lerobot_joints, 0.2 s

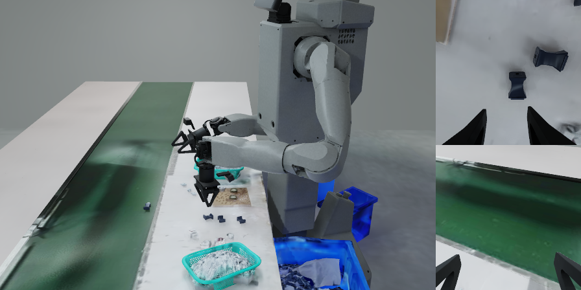R joints 30 -4 -2 126 -5 -26 1, 449 -239 145, 93 3 -36, 3 -100 -1, 89. L joints 33 49 -61 -108 -43 -34 82, 450 160 69, 0 -2 -100, -5 100 -2, 39. Camera 972 1697 886, -33 -88 -34, -94 35 0
{"right_j1.pos": 30.4, "right_j2.pos": -4.3, "right_j3.pos": -2.2, "right_j4.pos": 125.5, "right_j5.pos": -5.1, "right_j6.pos": -26.4, "right_j7.pos": 1.1, "right_grip.pos": 99, "left_j1.pos": 33.0, "left_j2.pos": 48.6, "left_j3.pos": -61.2, "left_j4.pos": -108.4, "left_j5.pos": -42.8, "left_j6.pos": -34.5, "left_j7.pos": 81.8, "left_grip.pos": 44}

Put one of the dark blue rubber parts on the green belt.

{"right_j1.pos": 30.4, "right_j2.pos": -4.3, "right_j3.pos": -2.2, "right_j4.pos": 125.5, "right_j5.pos": -5.1, "right_j6.pos": -26.4, "right_j7.pos": 1.1, "right_grip.pos": 99, "left_j1.pos": 33.0, "left_j2.pos": 48.4, "left_j3.pos": -61.7, "left_j4.pos": -106.7, "left_j5.pos": -44.2, "left_j6.pos": -34.8, "left_j7.pos": 80.7, "left_grip.pos": 44}
